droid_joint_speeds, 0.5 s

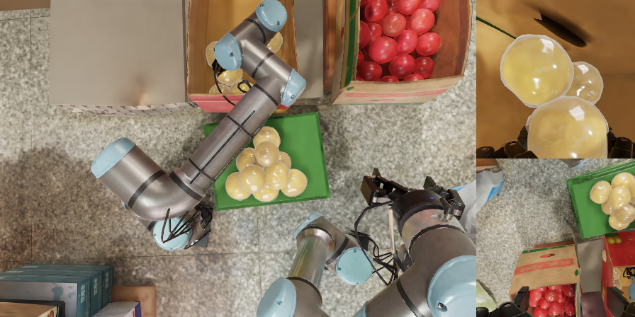R joints 59 -114 48 -49 -77 -28, 261 -226 514, 46 -1 -89, 0 100 -1, 87. L joints 58 -72 71 -65 -77 -63, 534 184 93, -22 40 -89, -42 78 46, 77. Camera 212 4 1205, 5 10 -99, 16 -98 -9

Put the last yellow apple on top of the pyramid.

[0.00, 0.00, 0.00, 0.00, 0.00, 0.00, 0.00, 0.00, 0.00, -0.02, 0.01, 0.00, 0.00, 0.58]
